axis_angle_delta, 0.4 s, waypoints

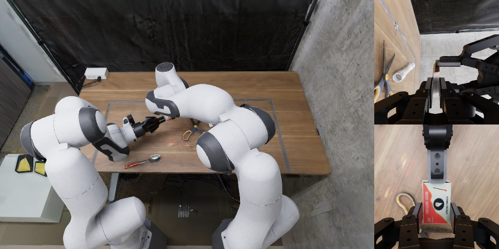R 556 80 166, 0 0 -100, 88 47 0, 33. L 530 131 149, 47 -88 0, 1 0 100, 8. Camera -97 -27 1106, 53 2 -85, 1 -100 -2

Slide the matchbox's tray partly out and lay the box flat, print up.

right position: 0.0 0.0 0.0; rotation: -0.05 -0.64 -0.77 0.2; gripper: 0.0
left position: -0.8 1.3 0.1; rotation: 0.84 -0.53 -0.14 0.6; gripper: 0.0
